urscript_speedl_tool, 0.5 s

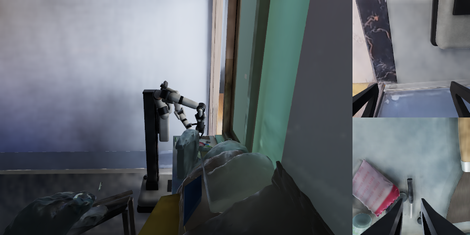R 186 766 1648, -1 100 -1, 23 1 97, 21. L 207 1236 2227, -1 100 -1, -100 -1 2, 89. Base. Camera 815, 0 34 94, 100 0 0

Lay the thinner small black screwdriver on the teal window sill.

speedl(in_tool([0.003, -0.003, 0.004, -0.02, -0.01, -0.02]), a=5) # right
rq_move(197) # right
speedl(in_tool([0.000, 0.000, 0.000, 0.00, 0.00, 0.00]), a=5) # left
rq_move(2) # left
set_base([0.000, 0.000, 0.000])
